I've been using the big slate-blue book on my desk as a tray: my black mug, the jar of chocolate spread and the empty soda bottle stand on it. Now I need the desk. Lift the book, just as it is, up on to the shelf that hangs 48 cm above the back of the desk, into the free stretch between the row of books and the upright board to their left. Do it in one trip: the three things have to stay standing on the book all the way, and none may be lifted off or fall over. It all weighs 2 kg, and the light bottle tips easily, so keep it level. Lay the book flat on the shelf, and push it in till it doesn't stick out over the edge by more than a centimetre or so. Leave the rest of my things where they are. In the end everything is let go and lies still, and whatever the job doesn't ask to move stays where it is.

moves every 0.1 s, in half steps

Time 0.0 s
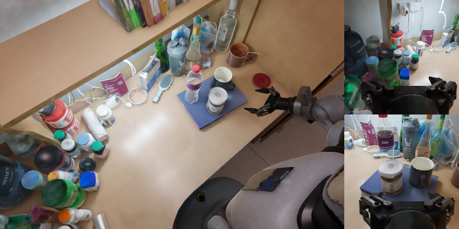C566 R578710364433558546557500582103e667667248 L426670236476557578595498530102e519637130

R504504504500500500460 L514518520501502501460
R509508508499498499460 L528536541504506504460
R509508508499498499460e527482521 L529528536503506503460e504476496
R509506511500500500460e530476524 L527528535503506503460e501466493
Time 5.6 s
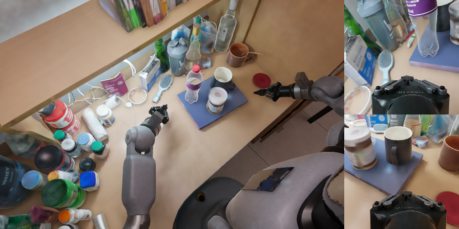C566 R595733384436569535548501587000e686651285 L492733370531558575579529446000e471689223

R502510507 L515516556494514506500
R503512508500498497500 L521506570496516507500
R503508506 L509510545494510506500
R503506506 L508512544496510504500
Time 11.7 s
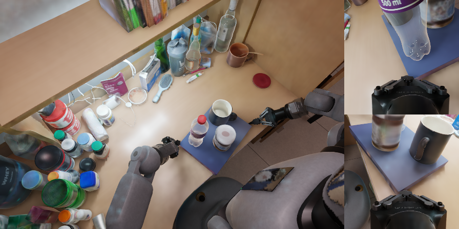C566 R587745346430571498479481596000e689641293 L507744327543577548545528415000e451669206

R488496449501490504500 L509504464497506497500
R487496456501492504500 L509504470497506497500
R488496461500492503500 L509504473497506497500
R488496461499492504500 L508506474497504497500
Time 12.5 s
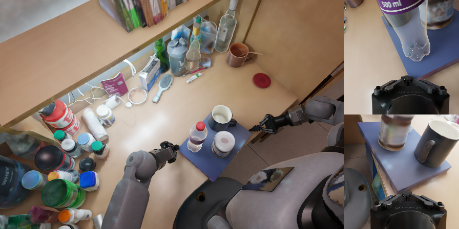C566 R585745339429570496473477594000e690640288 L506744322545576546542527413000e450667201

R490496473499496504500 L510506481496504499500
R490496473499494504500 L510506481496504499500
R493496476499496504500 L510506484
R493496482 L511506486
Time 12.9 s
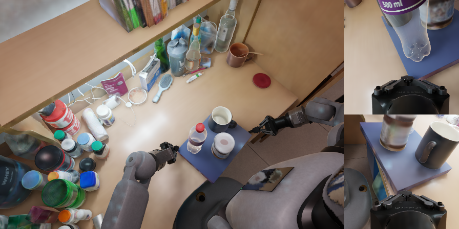C566 R585745337428569496471476593000e690640288 L506744321546577545541527413000e450667201

R494496483 L510506487
R493496485 L510506487
R493496485 L510506487
R494496486 L510506487
R494496486 L511506488
R494496486 L510506490
R494496486 L510504490
R491496480 L507504487499504499500
R491496475 L507504484
R487494459501496504500 L501504479497508497500
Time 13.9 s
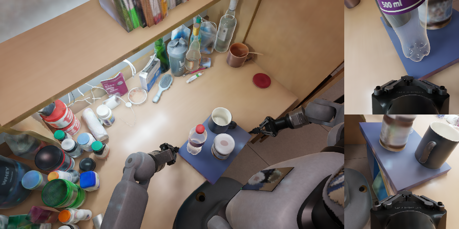C566 R585745336428569497471475593000e690639286 L506744319547576544539527412000e450666200

R485494447503494506500 L495504473497512497500
R480494434502492507500 L488504469499512499500
R478492434503492508500 L484502471500510500500
R476492433504490510500 L483500472499508501500
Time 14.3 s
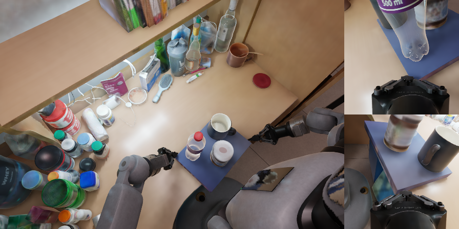C566 R583745326426567496468470590000e690639280 L504744313551576539532526409000e448663197

R476492433503488508500 L483500472499508501500
R478492434503488508500 L483498472500508500500
R476492435506488508500 L481500471499506499500
R476492435506488508500 L480500469499506499500
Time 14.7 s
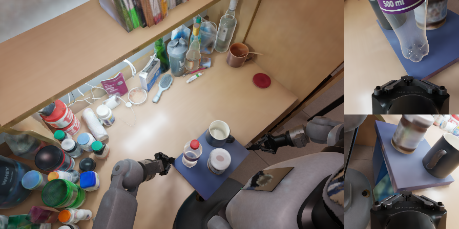C566 R580745316424565494462463585000e689638275 L501744306554576536527525407000e448660194

R473492435504488510500 L480500466
R473492438504486510500 L478500462500504500500e504488467
R473492438504484510500 L481500459e505488466
R475490445506484508500 L485500461
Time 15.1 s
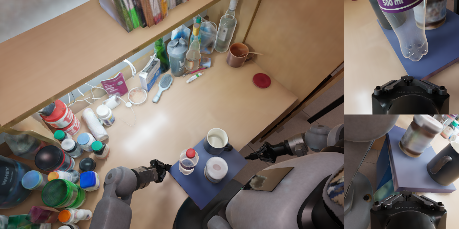C566 R577745306422562490456458579000e689639272 L497744300555576534525525406000e448657188

R475490448506484508500 L485500461499502501500
R480490464502488507500 L492498473
R484490473500492506500e503498517 L497498483
R501490493503494506500e506486525 L486496497
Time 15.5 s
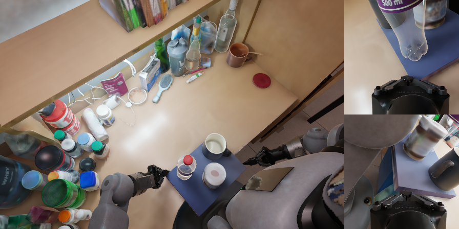C566 R574745300421560485451454574000e689639273 L495744294555577533524524406000e448654184

R514488503502494507500 L473494510
R523488511507492510500 L458482506507492490500
R526490519513490513500 L446470504515484481500
R520490514514488514500e508480538 L443476484518480481500
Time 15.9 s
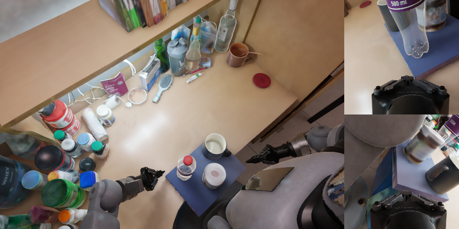C566 R577741302417553483451444566000e690637276 L489740293561568541531527409000e448650180

R517492511514488514500e508480549 L457472478521480478500
R513492498514484514500 L480480464525482483500e519462440
R508494500516486515500 L492488456531484488500e520460442
R503490506517490519500e500504520 L517492445532486492500
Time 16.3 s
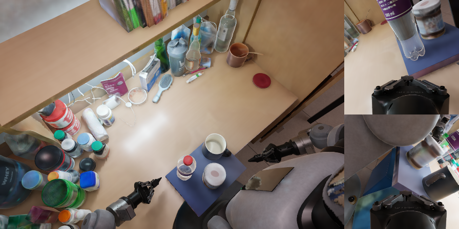C566 R579739302414547480450432555000e690636280 L487736286563552558544538419000e451643169

R502492507517490519500e502500535 L522492446534484497500
R504496496517488517500 L534494444533484504500
R501496499517490517500 L536496448531484508500
R500496503516494518500e499506535 L539492454527482512500
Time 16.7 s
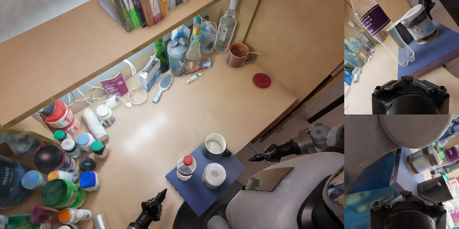C566 R579737303409536479459418539000e690638283 L493735274552535578552560439000e453633162

R500498506516494518500e500502555 L536494457524480518500
R504502496514490517500 L539492460523480522500
R501502499514494517500 L538494461520480522500
R500502503516496515540e495510543 L538494464516480524540
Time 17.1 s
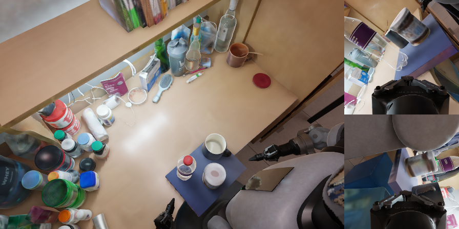C566 R579736303406526478469409526004e689640290 L500735265533530589547577457004e455631160

R500502503514496517540e494504555 L535494467515480525540
R504504496507496510540 L525492483510488515540
R503504497506498506524 L520494486507490513525e518516484
R500498500509498508512e495504523 L513492487510488518512e521518481
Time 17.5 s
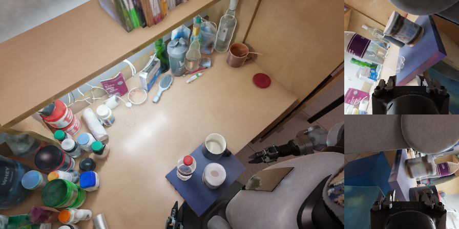C566 R579736302405520477475405519050e689642296 L505735259520528594540585466049e458634157

R500500503509500508500e495506526 L519494483507488515505
R501502499506498506500 L508494491506490511500
R500500497503498506500 L508494494506492508500
R499500501503500506500 L506496494504494510500
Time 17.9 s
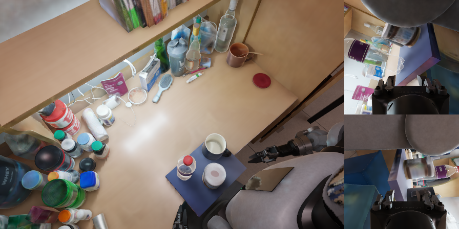C566 R579736302404517477479403514052e688643299 L508735257512526596535589471051e461637155

R500500503504500504500 L507498493503494508500
R500500500504500504500e499502510 L504496496504496507500
Re497502511 L504496496504496507500
R500500500501500504500 L499498496503496508500
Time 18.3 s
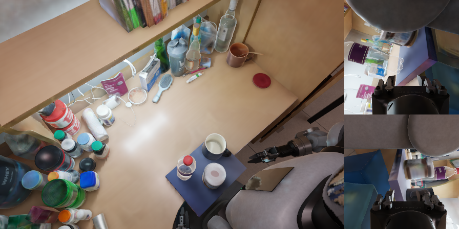C566 R579737302404515477482402512052e687644300 L510735255507525596532591474051e462639154

L503496494503496506500
R500500503503500503500 L500496497503496506500
hold
L496496504
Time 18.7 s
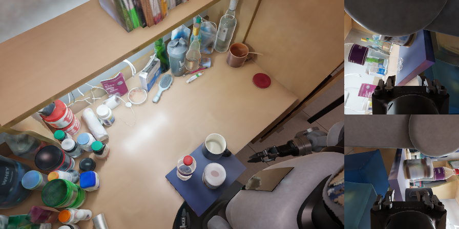C566 R579737303404514477483402510052e687645300 L511735254505525597531592474051e464640153

L496496504
L496496504
L496496504
L497498503
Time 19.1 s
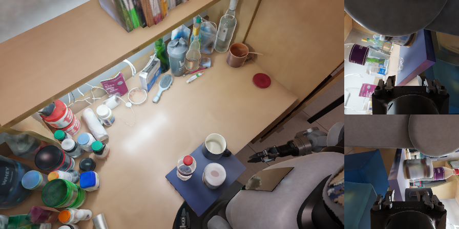C566 R579736303404514477484402510052e687645300 L511734254505525597530592475051e464640153

hold
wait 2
R500502497 L503502497504498504500
R499502496500500503500 L508504494509496508500
R497504494502498507500 L518514484512490517500
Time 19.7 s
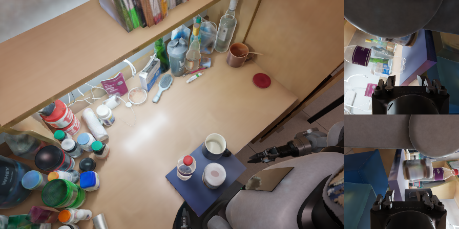C566 R579737302403512477485402510052e687646299 L511734254501519598525595481051e467645152

R496508496504498510500 L526522475516486524500
R494514497507500510500 L529530473516486524500
R494516497507500510500 L522534474515488525500
R493522499507502513500 L514536486510492524500
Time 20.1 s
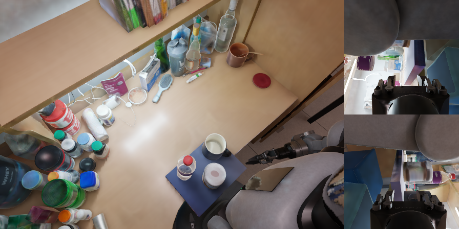C566 R577739301403505476494400505052e685653297 L516738251489505599509600496051e481658149

R492530503510502515500 L504540496509494520500e573544487
R486526500507502510500 L500528508506498514500e562530488
R479518502504502504500 L500522511502498507500
R472506498 L502512518
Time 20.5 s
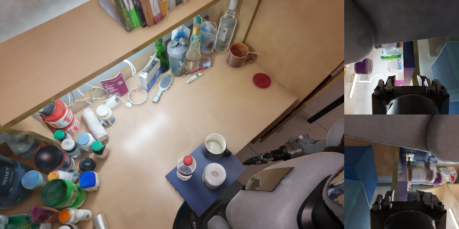C566 R575742301403500478500400501052e681661294 L517742252487500599500600500051e491665147

R469502498 L505504527
R467498496 L506500528e525506494
R467498496 L509498528e531504491
R477498498 L503500514
